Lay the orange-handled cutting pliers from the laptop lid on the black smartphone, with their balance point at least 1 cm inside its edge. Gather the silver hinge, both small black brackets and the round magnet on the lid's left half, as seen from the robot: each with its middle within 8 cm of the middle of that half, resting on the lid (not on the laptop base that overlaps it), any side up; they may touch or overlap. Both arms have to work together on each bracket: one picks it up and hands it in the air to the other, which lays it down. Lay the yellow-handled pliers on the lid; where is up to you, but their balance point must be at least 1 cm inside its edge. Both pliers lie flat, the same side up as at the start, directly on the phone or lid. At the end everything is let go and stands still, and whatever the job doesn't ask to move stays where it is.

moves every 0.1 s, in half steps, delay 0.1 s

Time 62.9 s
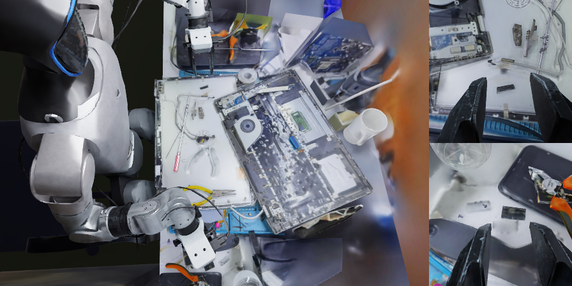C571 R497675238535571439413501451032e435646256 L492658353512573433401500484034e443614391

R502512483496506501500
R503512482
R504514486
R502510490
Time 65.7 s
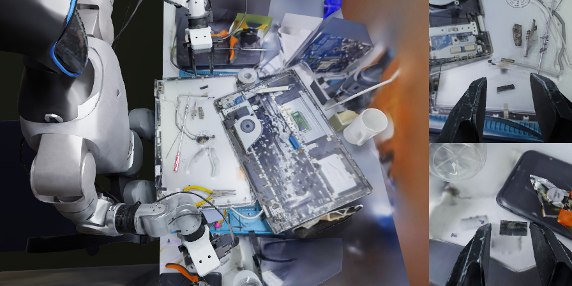C571 R499678234534570437411501454028e437648260 L492658353512573433401500484034e443614391

R495504504501500502477
R495504504503500503477
R497502503501500502477
R497504503
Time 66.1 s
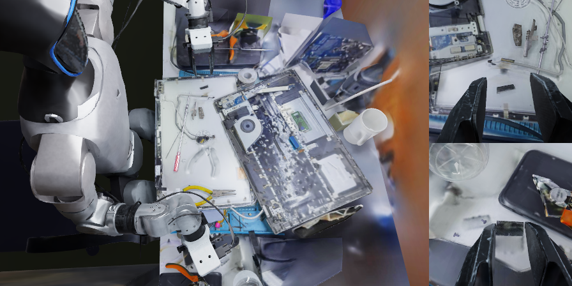C571 R499678234534570437411501454023e437648260 L492658353512573433401500484034e443614391

R497502503
R497504503
R497504503
R497504503
R497502503
R497502503
R497502503
R495480509500488503490 L504496483493502498500
R491458515501474502490 L509490467486504496500
R499434521514468491490 L510486456481504495500
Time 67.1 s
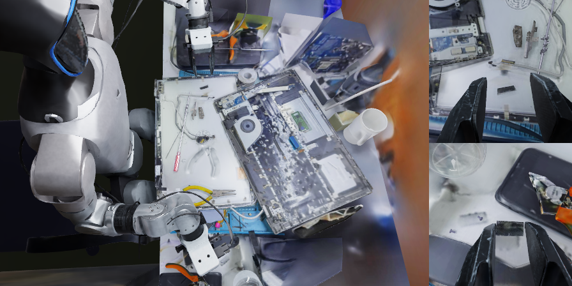C571 R497677235534571438413498451023e436648259 L492658352512572431401501484034e443615391

R512418524525472477490 L506486451480506498500
R518428537532474473490e489490480 L508486450479506497500
R521438548534476472490 L508486450479506497500
R524448558534476472490 L506488451477506498500
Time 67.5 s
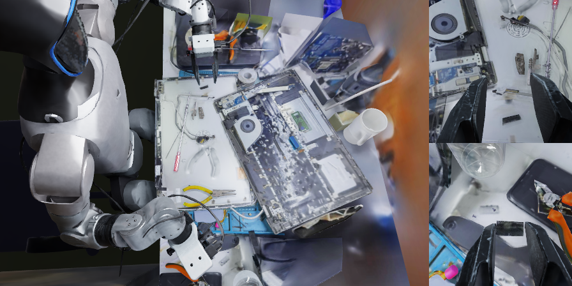C571 R497667239548575454422513439023e432645254 L494656344512563423401502487034e446619390

R526452564534474472490 L508486450477506498500
R527454568534474472490 L508488450479506497500
R527456571535474474490 L508488452479506497500
R524458576535476474490 L509490454479506497500
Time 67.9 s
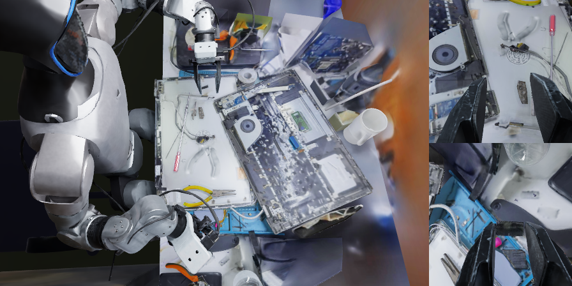C571 R501660250563574477434535433023e431645254 L496654336510553416401503490034e448624388

R522460580535476474490e493496495 L510490453479506497500
R519464586535476474490e490498500 L509490451479506497500
R517466590535474474490 L509490451479506497500
R515472578537476472490 L509492451481506495500
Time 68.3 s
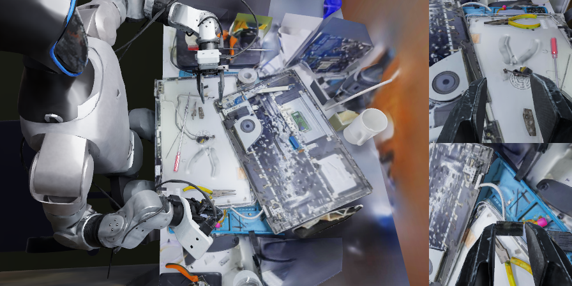C571 R503656263574568501449556435023e430644254 L498652328509541409400504492034e451629384

R510476562534476469490 L509494451481506495500
R506482552534478469490 L508494450481508495500
R507484546533480471490 L508494450481508495500
R508484545531480469490 L508494450481508495495
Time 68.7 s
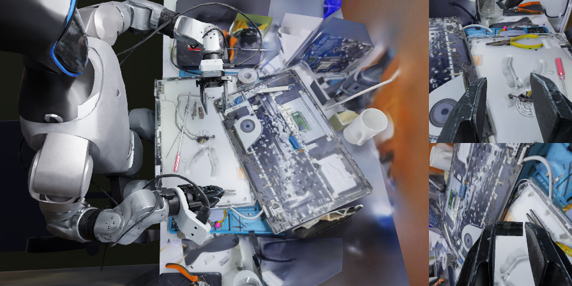C571 R504653274581553525468576444023e425644258 L500651321507530405400506494034e454635380

R507484546531478469490e485496510 L506496451481508495495
R504486549530480470490e488498510 L506496451481508495500
R502486553531478472490 L505494449481508492500
R502486550531480472490 L503496451482508494500
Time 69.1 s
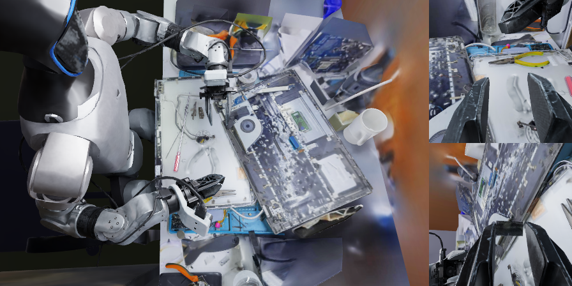C571 R504652282584533543487589457023e422644261 L502650313506518402400507495030e457639374

R501490543527482476490 L503496456485508494500
R500490538522486479490 L501496463488508495500
R502490524514490486490 L498496476492506496500
R501488520511492488490 L497496477492506496500
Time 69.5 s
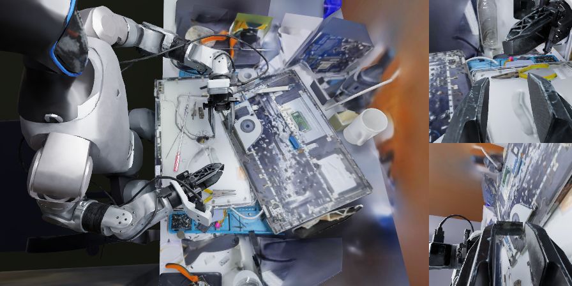C571 R504651288583516554501595470023e422645264 L503650307505509401400509496030e460642369

R501488520511492488490 L497496477493508495500
R502488522513492487490 L496494473492508496500
R502488522513492487490 L497496474493508495500
R502488522513492487490 L496496473492506496500
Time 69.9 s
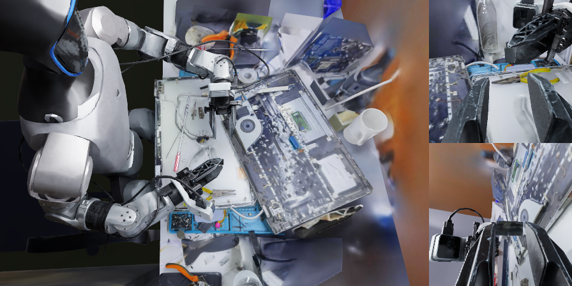C571 R504651291581509558507597476023e423645265 L504650305503505400401510497030e461643366

R501488520513494487490 L496496473495506497500
R503490513508496491490 L493494479496506498500
R502490506505498493490 L493494485497506497500
R503488503502498493490 L493494485497506497500
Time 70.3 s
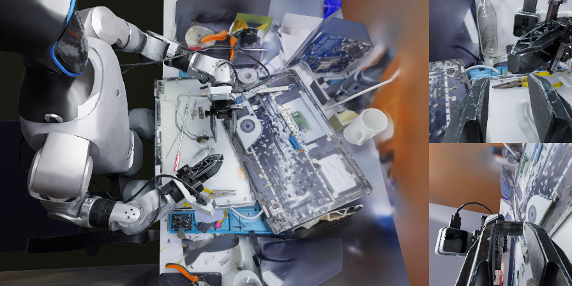C571 R504651294580503560511598481023e424646265 L504651304503502400401510497030e462644364

R503488503502498493490 L491492486497506497500
R503488503 L491492486499506498500
R503488503 L494494489
R503490503 L496496493e500504490
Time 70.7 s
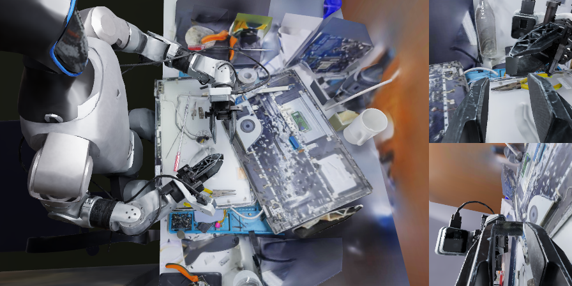C571 R504651294579501561512598482023e424646265 L504650302501502400401511499030e462644364

R501492502
R501494502
R500496500
hold
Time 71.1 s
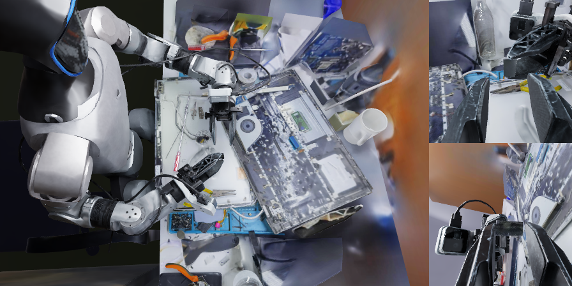C571 R504650294579500561514597482023e424646265 L504650302500502400401512500030e462645363

hold
L498506488
L497510477
L497512474
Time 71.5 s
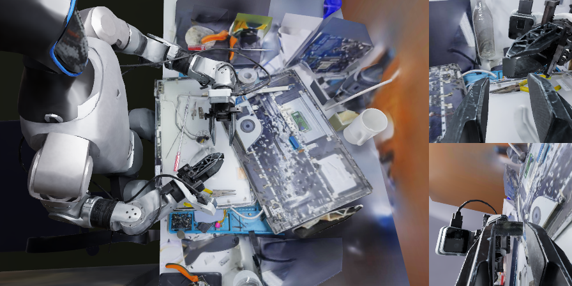C571 R504650294579500561514597482023e424646265 L503650301500501400401511500030e462645362

L497510477
L498506478
L499504480
L499502483
